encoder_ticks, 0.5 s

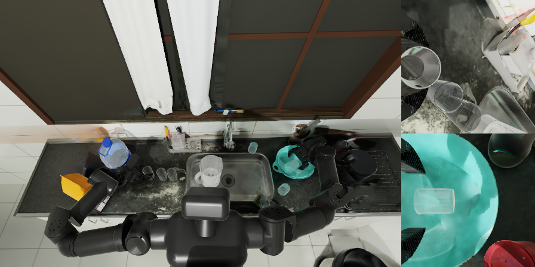R joints -47 -66 43 -59 -152 41 -73, 452 -557 109, 8 -4 -100, -87 -49 -5, 79. L joints 42 80 24 -117 53 31 -24, 401 346 110, 43 -44 -79, -71 -70 0, 56. Camera -113 4 1321, 54 1 -84, -1 -100 -2
1515,1296,2536,1373,321,2509,1217,79,2526,2962,2320,718,2649,2403,1776,56

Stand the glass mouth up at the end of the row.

1503,1348,2558,1472,390,2537,1299,79,2515,3054,2207,743,2713,2300,1866,15
